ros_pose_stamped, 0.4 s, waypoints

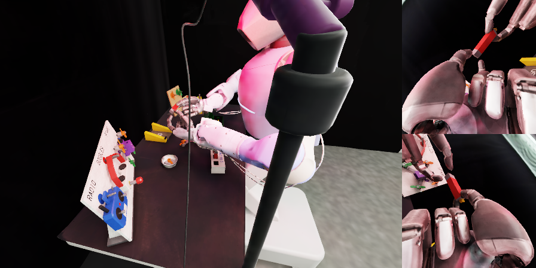R 471 51 238, 49 83 27, -64 14 75, 12, tips -47 -79 195, -45 -100 197, -28 -75 101, -8 -76 93, 11 -84 84. L 467 121 226, 54 -70 47, 58 -9 -81, 28, tips -48 77 195, -46 112 194, -28 79 96, -7 80 91, 13 87 82. Camera 236 816 597, 12 -82 -55, -99 -15 0
right_pose: {position: {x: 0.4711, y: 0.0514, z: 0.2377}, orientation: {x: -0.041, y: 0.603, z: 0.655, w: 0.453}}
right_gripper: {position: 0.0125}
right_thumb: {thumb_x: -0.0469, thumb_y: -0.0789, thumb_z: 0.1953}
right_index: {index_x: -0.0454, index_y: -0.1002, index_z: 0.1966}
right_middle: {middle_x: -0.0282, middle_y: -0.0745, middle_z: 0.1008}
right_ring: {ring_x: -0.0084, ring_y: -0.0760, ring_z: 0.0929}
right_little: {little_x: 0.0113, little_y: -0.0839, little_z: 0.0837}
left_pose: {position: {x: 0.4666, y: 0.1211, z: 0.2257}, orientation: {x: -0.065, y: 0.512, z: -0.736, w: 0.437}}
left_gripper: {position: 0.0276}
left_thumb: {thumb_x: -0.0477, thumb_y: 0.0768, thumb_z: 0.1948}
left_index: {index_x: -0.0460, index_y: 0.1125, index_z: 0.1937}
left_middle: {middle_x: -0.0277, middle_y: 0.0788, middle_z: 0.0963}
left_ring: {ring_x: -0.0068, ring_y: 0.0802, ring_z: 0.0907}
left_little: {little_x: 0.0125, little_y: 0.0866, little_z: 0.0822}

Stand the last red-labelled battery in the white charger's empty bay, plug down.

right_pose: {position: {x: 0.4710, y: 0.0516, z: 0.2374}, orientation: {x: -0.040, y: 0.603, z: 0.655, w: 0.453}}
right_gripper: {position: 0.0060}
right_thumb: {thumb_x: -0.0471, thumb_y: -0.0785, thumb_z: 0.1955}
right_index: {index_x: -0.0453, index_y: -0.0999, index_z: 0.1965}
right_middle: {middle_x: -0.0281, middle_y: -0.0745, middle_z: 0.1009}
left_pose: {position: {x: 0.4764, y: 0.1073, z: 0.2352}, orientation: {x: -0.059, y: 0.507, z: -0.735, w: 0.445}}
left_gripper: {position: 0.0300}
left_thumb: {thumb_x: -0.0475, thumb_y: 0.0773, thumb_z: 0.1946}
left_index: {index_x: -0.0457, index_y: 0.1117, index_z: 0.1935}
